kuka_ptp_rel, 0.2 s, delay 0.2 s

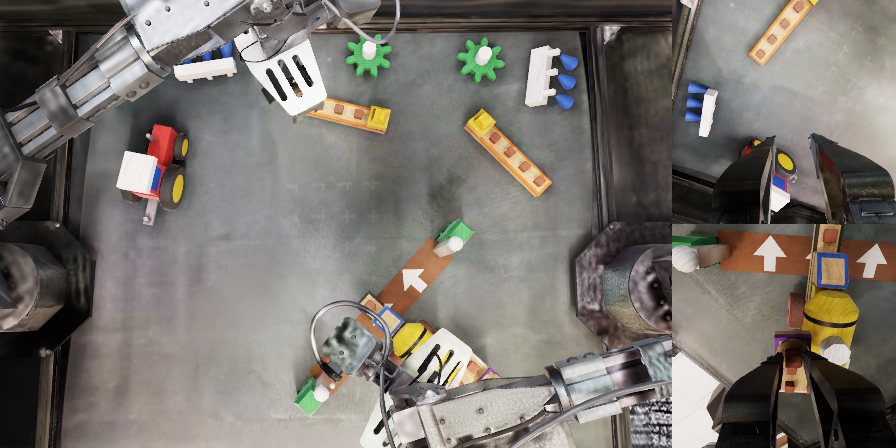R joints 18 8 3 0 79 57, -117 -95 161, 0 -1 -100, 79 -62 0, 12. L joints 30 24 -37 0 101 -2, 238 64 237, 1 -2 -100, -86 -50 0, 26. Camera -6 -8 861, 12 1 -99, 0 -100 -1

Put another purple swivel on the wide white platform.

R: PTP_REL {A1 3.53, A2 -2.06, A3 3.23, A4 0.30, A5 -0.97, A6 4.50}
R: GRIP(0.0)
L: GRIP(27.5)
